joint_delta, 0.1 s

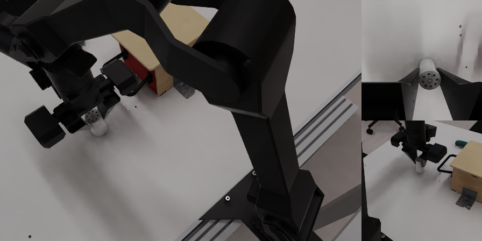R joints 19 114 77 -51 0 19, 348 117 39, 4 1 -100, -1 -100 -1, 25. Camera 32 179 556, 36 -31 -88, -67 -75 -1

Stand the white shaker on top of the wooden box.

R500493516476500500482
